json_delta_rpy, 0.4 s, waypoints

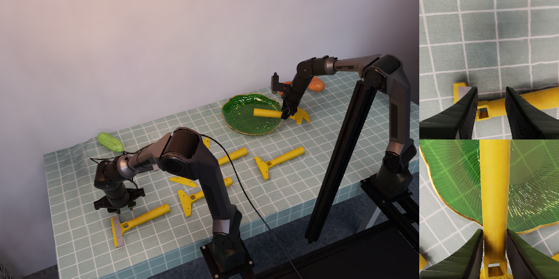R 389 -142 79, 15 17 -98, 84 -55 3, 23. L 247 520 55, 19 -9 -98, -14 -99 7, 29. Camera -459 557 1016, 64 -29 -71, -42 -91 0

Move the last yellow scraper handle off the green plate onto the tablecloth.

{"right": {"position": {"x": -18.9, "y": -43.8, "z": -3.0}, "rotation": {"roll": -1.6, "pitch": -2.0, "yaw": -29.8}, "grip": 0.18}, "left": {"position": {"x": 48.4, "y": -17.1, "z": 1.8}, "rotation": {"roll": 1.4, "pitch": 0.5, "yaw": 0.5}, "grip": 0.30}}
